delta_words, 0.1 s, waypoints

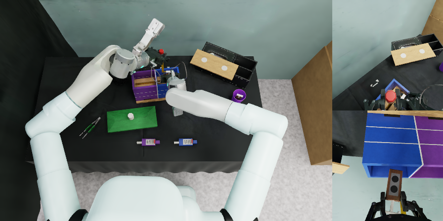R 5 963 557, -14 71 69, -98 0 -20, 29. L -24 827 578, 48 64 60, 78 0 -62, 19. Camera 1177, -1 93 37, 100 1 0

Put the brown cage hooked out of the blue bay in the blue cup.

R right 40 up 25 near 20 tipaway 0 close 29 L right 1 tipaway 0 close 19
